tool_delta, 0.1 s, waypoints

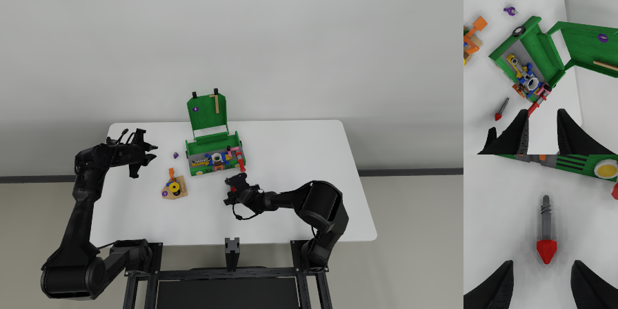R 23 929 363, -27 83 50, 89 1 46, 44. L -254 674 399, 33 77 54, 23 -63 74, 19. Camera 991, 1 87 50, 100 -1 0

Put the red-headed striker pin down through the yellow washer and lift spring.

R498503502500499500499 L500500500500500499499
